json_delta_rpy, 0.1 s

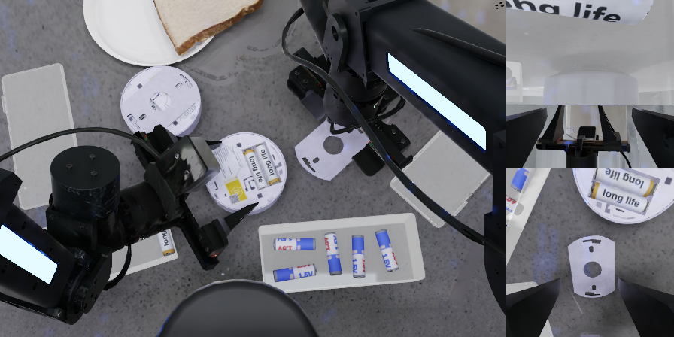R 414 -109 41, -3 -1 -100, 80 60 -3, 67. L 361 21 51, 44 -79 -43, 87 49 -1, 82. Camera 158 -4 719, 30 0 -95, -2 -100 0

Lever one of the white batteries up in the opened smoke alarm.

{"right": {"position": {"x": -5.2, "y": 15.7, "z": 4.5}, "rotation": {"roll": 0.1, "pitch": -0.2, "yaw": -3.6}, "grip": 0.87}, "left": {"position": {"x": -0.2, "y": 0.7, "z": -3.0}, "rotation": {"roll": 0.5, "pitch": 0.4, "yaw": 0.0}}}
